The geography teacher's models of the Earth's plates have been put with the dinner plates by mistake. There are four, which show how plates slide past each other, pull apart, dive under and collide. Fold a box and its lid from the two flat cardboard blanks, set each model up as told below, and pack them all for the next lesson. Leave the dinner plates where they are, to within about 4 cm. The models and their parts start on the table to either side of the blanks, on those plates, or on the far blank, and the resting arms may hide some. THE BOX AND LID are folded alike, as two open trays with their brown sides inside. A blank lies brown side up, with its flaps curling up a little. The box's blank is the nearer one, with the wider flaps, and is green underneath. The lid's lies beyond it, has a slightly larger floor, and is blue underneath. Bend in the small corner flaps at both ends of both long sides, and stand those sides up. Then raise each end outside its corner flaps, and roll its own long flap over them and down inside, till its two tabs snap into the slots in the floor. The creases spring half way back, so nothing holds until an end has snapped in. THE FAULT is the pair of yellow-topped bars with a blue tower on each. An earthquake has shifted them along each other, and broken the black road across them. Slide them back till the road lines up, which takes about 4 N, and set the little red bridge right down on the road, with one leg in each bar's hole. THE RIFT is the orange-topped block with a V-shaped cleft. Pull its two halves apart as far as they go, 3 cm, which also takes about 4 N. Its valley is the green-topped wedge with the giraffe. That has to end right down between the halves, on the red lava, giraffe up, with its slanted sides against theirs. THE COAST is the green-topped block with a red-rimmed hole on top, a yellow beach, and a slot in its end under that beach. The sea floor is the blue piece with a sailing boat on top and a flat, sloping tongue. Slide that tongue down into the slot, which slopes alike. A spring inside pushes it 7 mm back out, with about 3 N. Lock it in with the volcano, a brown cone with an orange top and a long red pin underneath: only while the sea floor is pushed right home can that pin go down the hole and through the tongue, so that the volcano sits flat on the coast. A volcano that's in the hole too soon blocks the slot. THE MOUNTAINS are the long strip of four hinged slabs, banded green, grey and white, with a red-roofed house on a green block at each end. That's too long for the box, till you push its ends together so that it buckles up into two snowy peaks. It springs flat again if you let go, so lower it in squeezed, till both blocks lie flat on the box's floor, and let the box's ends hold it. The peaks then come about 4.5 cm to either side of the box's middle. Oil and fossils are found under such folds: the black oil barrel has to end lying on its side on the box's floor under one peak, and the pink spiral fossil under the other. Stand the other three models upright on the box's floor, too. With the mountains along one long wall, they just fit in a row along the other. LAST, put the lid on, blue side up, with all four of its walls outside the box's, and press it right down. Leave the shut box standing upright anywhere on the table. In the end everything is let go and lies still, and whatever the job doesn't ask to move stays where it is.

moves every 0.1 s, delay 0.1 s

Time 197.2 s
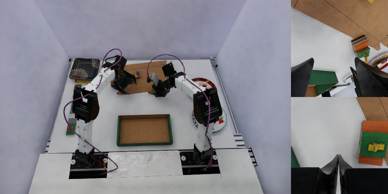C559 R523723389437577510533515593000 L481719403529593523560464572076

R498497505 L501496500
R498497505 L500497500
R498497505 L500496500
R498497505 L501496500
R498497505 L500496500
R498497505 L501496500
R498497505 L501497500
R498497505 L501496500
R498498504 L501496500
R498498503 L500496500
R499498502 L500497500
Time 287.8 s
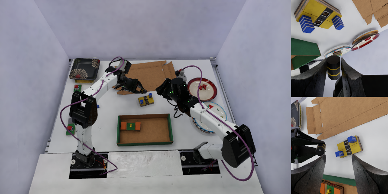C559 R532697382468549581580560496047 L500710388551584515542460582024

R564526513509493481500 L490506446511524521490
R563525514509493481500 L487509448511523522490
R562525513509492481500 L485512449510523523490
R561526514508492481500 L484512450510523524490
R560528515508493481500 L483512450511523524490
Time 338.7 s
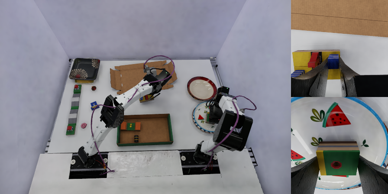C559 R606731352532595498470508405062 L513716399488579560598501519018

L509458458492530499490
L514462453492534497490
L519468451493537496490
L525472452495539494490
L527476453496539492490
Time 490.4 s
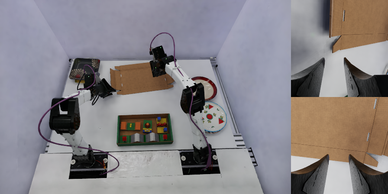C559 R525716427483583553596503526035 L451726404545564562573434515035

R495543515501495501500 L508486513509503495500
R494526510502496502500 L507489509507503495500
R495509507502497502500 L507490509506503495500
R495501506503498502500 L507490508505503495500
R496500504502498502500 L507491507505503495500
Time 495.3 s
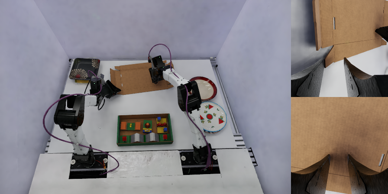C559 R524736430479582554595504531030 L458731408547553571569428507035

R499506499 L501505498
R499506499 L501505498
R499505499 L500505498
R499505499 L500505498
R499505499 L501505498
R499505499 L501505498
R499505499 L501505498
R499505499 L501505498
R499504499 L500505498
R499504499 L500505498
R499504499 L500505497
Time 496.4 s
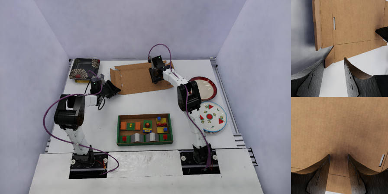C559 R524736430479582554595504531030 L458731408546553571570429508035

R499504499 L499505497
R499504499 L500505497
R499504499 L500505497
R500504499 L499505497
R500504499 L500505497
R499504499 L499505497
R500504499 L500505497
R499504499 L499505497
R499504499 L499505497
R500504499 L500504497
R500504499 L500504497499500500465
R500504499 L499504497499500500465
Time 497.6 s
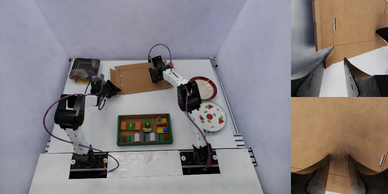C559 R524736430479582554595504531030 L458731408545553571570429508022

R500504499 L500504497499500500478
R499504498 L500504497
R499504499 L500504497
R499504499 L500504497
R499504499 L500504497
R499504499 L500504497
R499504498 L500504497
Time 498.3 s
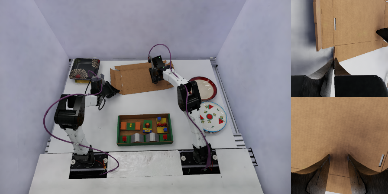C559 R524736430479581554595504530030 L458731408545553572570429508002

R500504498 L500504497
R500504498 L500504497
R499504498 L500504497
R500504498 L500504497
R499504498 L500504497
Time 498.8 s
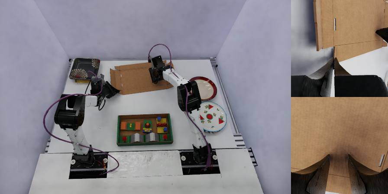C559 R524736430479581554595504530030 L458731408545553572570429508002

R499504498 L500504497
R500504498 L500503497
R500504498 L500503497
R499504498 L500503497
R499504498 L500504497
R500504498 L500504497
R500504498 L500503497
R499504498 L500503497
R499504498 L500503497
R499504498 L500503497
R500504498 L500503497
R500504498 L500504497
R500504498 L500503497
R499504498 L500503497
R499504498 L500503497
R500504498 L500503497
R500504498 L500503497
R500503499 L500501500493500502498
R499502500500500500500 L501499502488501503498
L501497504483501504498
L501496505480501505498
L501496504480501504498
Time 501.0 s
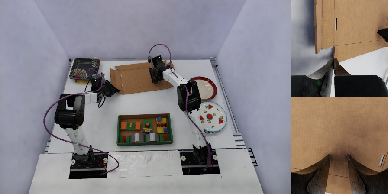C559 R524736430480581555595504530030 L458731410545561565571432516002

R500502499 L501496503480501504498
R500502498 L501497503480501503498
R500502498 L501497503480501503498
R500502498 L501497502480501502498
R500502498 L501497501479501502498
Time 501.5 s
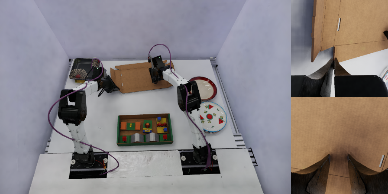C559 R524736431480581555595503530030 L459731413544576548574439529002

R500502497 L500497501479501501498
R500502497 L500498501479500500498
R499502497 L500498500480500499498
R499502497 L499498499479499498498
R499502497 L499499499479499497498
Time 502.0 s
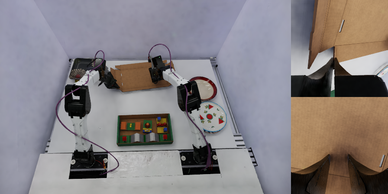C559 R524736431480581556595503530030 L459731415544585528575448540002

R499502497 L499498499479499497498
R499502497 L499498497485499497498
R499502497 L499498496490499498498
R499502497 L499498495495499499498
R499502497 L499498496496499499498
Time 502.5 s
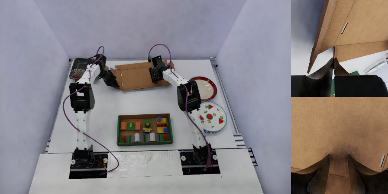C559 R524736431480581556595503530030 L459732416546588516574453548002

R500502497 L499498496496499499498
R500502497 L499498496496499499498
R500502497 L499498496496499499498
R500502497 L499498496497499499498
R500502497 L499498496497499499498
R500502497 L499498496497499499498
R500502497 L499498496497499499498
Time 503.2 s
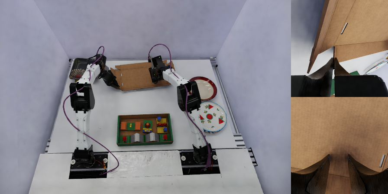C559 R524736431480581556595503530030 L459732416546588515574453548002

R500502497 L499498496497499499498
R500502497 L499498496497499499498
R500502497 L499498496497499499498
R500502497 L500498496497499499498
R500502497 L500498496497499500498
R500502497 L500498496
R500502497 L500498496
R500502497 L500498496
R500502497 L500498496
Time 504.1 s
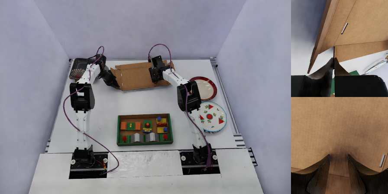C559 R524736431480581556595503530030 L459732416546588515573453549002

R500502497 L500498497
R500502497 L500498499
R501502497 L499498500
R501502497 L499498501
R501502497 L499498501
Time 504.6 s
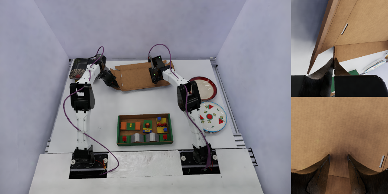C559 R524736431480581556595503530030 L459732415546588513573454551002

R500501499 L500499500500500500522
R500500500500500500500 L500500500500500500522
L497494498501500500519
L495486502505500500500
L494478502508501500500
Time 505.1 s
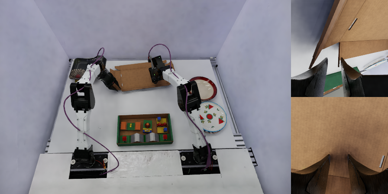C559 R524736431480581556595503530030 L458733411546589506573459554023

L494472500509501500500
L499464501515506500500
L503455504520510501500
L505454509528518502500
L505459513533523504500
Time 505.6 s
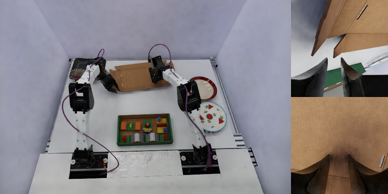C559 R524736431480581556595503530030 L458731406546589503576459550023

L506468513536529506500
L506475517540532507500
L505477522543533508500
L503477525545533508500
L504474528546534509500
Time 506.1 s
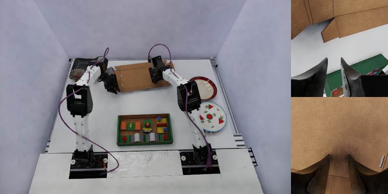C559 R524736431480581556595503530030 L461727400545589509589455507023

L505473529547534509500
L507473529548534510500
L508473528548533510500
L509472529548533510500
L510470531549532510500
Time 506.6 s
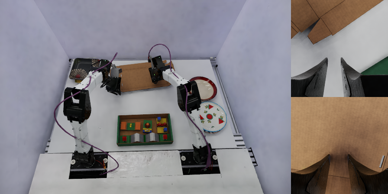C559 R524736431480581556595503530030 L464727398543588519586466462023

L510470532550532510500
L511469531550531511500
L511467532550531511500
L512464534551530511500
L512463534551529512500
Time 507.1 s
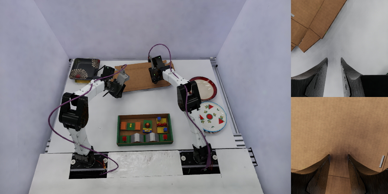C559 R524736431480581556595503530030 L467729394544584532562497421023

L512463533551529512500
L512462533552528512500
L511461533552528512500
L511463532551525511500
L513462532549523510500
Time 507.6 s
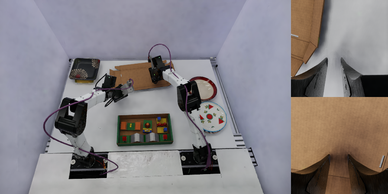C559 R524736431480581556595503530030 L468732392546578542530531410023

L514465531542516506500
L515466530536511502500
L514466529531506499500
L513471525527504498500
L511472523523502498500
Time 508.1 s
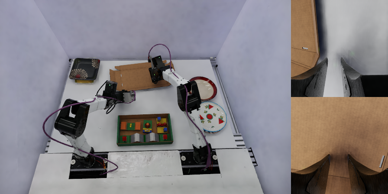C559 R524736431480581556595503530030 L471734394549570552508555417023

L509473521520500497500
L506473521517499497500
L505474519516498496500
L504475518514498497500
L504475518514498496500
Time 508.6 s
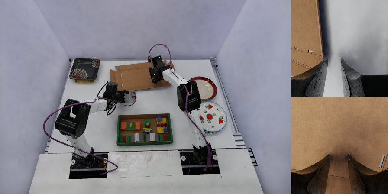C559 R524736431480581556595503530030 L472734395549568555506560420023

L504476517514499496500
L505476517514499496500
L505476517514499496500
L505476517513499496500
L505476517513499496500
L504476516513499496500
L505476516513499496500
L504476516513499496500
L505476516513499496500
L505476516513499496500
L505476516513499496500
L504476516513499496500
L504476516513498496500
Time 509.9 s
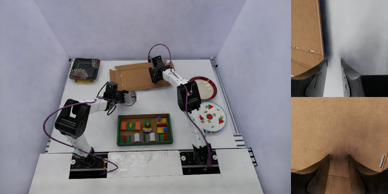C559 R524736431480581556595503530030 L472733395549568555506560420023

L504477516513499496500
L504477516512499497500
L504477515512499497500
L504478515512499497500
L504478515512498496500
L504477515512498496500
L505480518512498496500
L506483521512498497500
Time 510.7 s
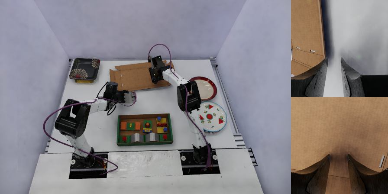C559 R524736431480581556595503530030 L472733395549567556506561421023

L506485523513498497500
L507485525513498497500
L507480526514499496500
L508476528515499496500
L508477528514499496500
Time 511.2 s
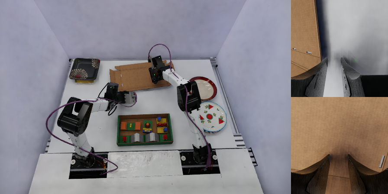C559 R524736431480581556595503530030 L472737397548567556506562421023

L508478528513499496500
L507478525512498496500
L506478521512498496500
L505479519511498496500
L505479519511498496500
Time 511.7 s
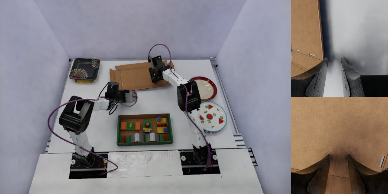C559 R524736431480580556595503530030 L473736399549566557506563423023

L504479519511498496500
L504479519511498496500
L504479518511498496500
L504479518511498496500
L504479518510498496500
L504479518510498497500
L504479518510498497500
L504479518510498496500
L504479518511498496500
L504479518510498497500
L504479518510498497500
L504479518510498496500
L504479518510498496500
L504479518510498496500
L504479518510498496500
L504479518510498497500
L504479518510498497500
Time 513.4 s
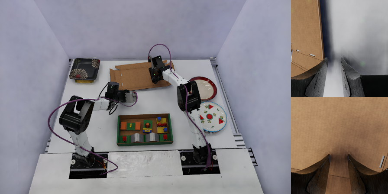C559 R524736431480580556595503530030 L473736399549565558506563423023

L504479517510498497500
L504479516510499497500
L504479516510499497500
L504479516510499497500
L505476511510499496500
L507472507511500496500
L507468505512500496500
L507465504512500496500
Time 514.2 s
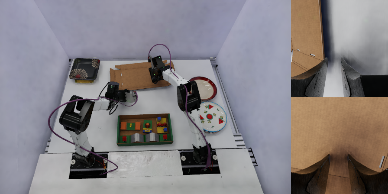C559 R524736431480580556595503530030 L474736400549565559506564424023

L505461506513500495500
L502459510513499495500
L501467512511499495500
L500476513509499496500
L499482515507498497500
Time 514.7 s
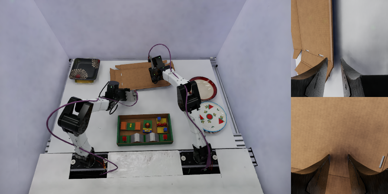C559 R524736431480580556595503530030 L475731401550561562507568427023

L500484517507498497500
L500486520506498497500
L499490520506498498500
L499490517505498498500
L498490516505498498500
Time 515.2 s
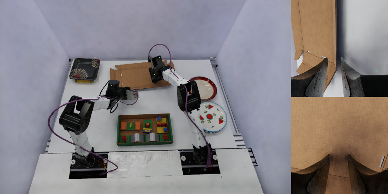C559 R524736431480580556595503530030 L475732404550560562508568427023

L498489517506498498500
L498489517506498498500
L497491516505498498500
L497491517505498498500
L498489518506498498500
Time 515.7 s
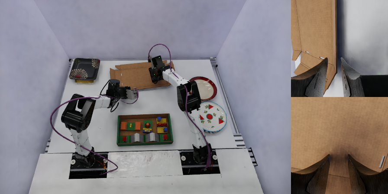C559 R524736431480580556595503530030 L475733406549561562508568427023

L498488515506498498500
L499487512506499498500
L499486511506499498500
L499485511506499498500
L499485511506499498500
L499485511506499498500
L499486511506499498500
L499486510506499498500
L499487509505499498500
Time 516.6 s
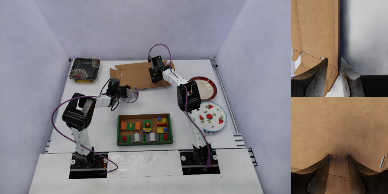C559 R524736431480580556595503530030 L475734408549561563509568427023

L499488509505499498500
L499488509505499498500
L499488509505499498500
L499488509505499498500
L499488509505499498500
L499488509505499498500
L500488508505499498500
L500489507504499498500
L501491505503500499500
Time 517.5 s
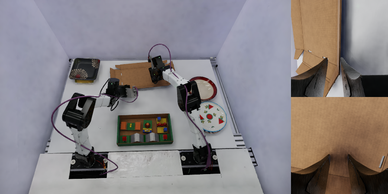C559 R524736431480580556595503530030 L474733409549559564510570429023

L502493504
L502493503
L502493503
L502494503
L502494502
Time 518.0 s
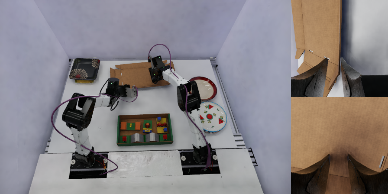C559 R524736431480580556595503530030 L474732409549559565510570429023

L502494503
L502494503
L500497502
L499500502501502499500
hold
L498502500500503500500
L498505499499503500500
L499505498499503501500
L497508497499504501500
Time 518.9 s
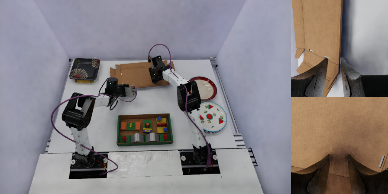C559 R524736431480580556595503530030 L473732410550558564511570429023

L498510496498505501500
L499510495498505501500
L501509495498504501500
L504507494498504501500
L506506493498504501500
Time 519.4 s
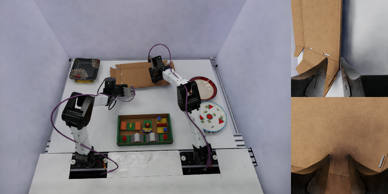C559 R524736431480581556595503530030 L471733411550558564509570429023

L506506493498504501500
L506506493498503500500
L506506493497503500500
L505506493497503500500
L506506493498503500500
L506506493498504500500
L505506493498503500500
L506506493497503500500
L506506493498503500500
L506506493498503500500
L506506493497503500500
L506506493497503500500
L506506493498503500500
L506506493498503500500
L506506493498503500500
L506506493497503500500
L506506493498503500500
L505506494498503500500
L504506494498503500500
L504506494497503501500
L504506494498503501500
L504506493497503501500
L504509494497503501476
L504512494497503500476
L504512494498503500485
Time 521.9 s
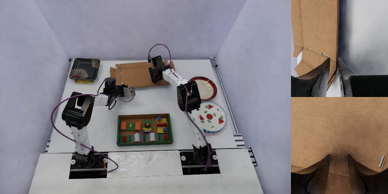C559 R524736431480581556595503530030 L471735410551559563507569428003

L504507495
L505508495
L505508495
L505508494
L504508494
